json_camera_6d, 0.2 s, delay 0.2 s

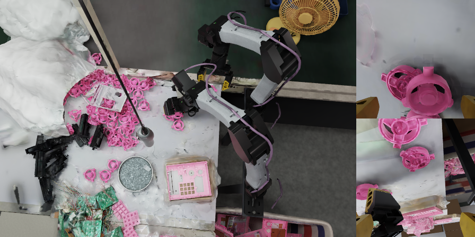R 140 -135 1052, -10 78 62, 94 28 -19, 77. L -4 -34 1094, -36 26 90, 91 -12 40, 72. Camera 1088, 0 -27 -96
{"right": {"position": [0.140, -0.135, 1.052], "rotation": [0.322, -0.561, 0.762, 0.941, 0.279, -0.192], "gripper": 0.077}, "left": {"position": [-0.004, -0.034, 1.094], "rotation": [-0.214, -0.959, 0.188, 0.907, -0.124, 0.403], "gripper": 0.072}}

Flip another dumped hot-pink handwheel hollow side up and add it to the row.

{"right": {"position": [0.140, -0.135, 1.052], "rotation": [0.322, -0.561, 0.762, 0.941, 0.279, -0.192], "gripper": 0.078}, "left": {"position": [0.003, -0.027, 1.119], "rotation": [-0.213, -0.951, 0.226, 0.929, -0.126, 0.347], "gripper": 0.072}}
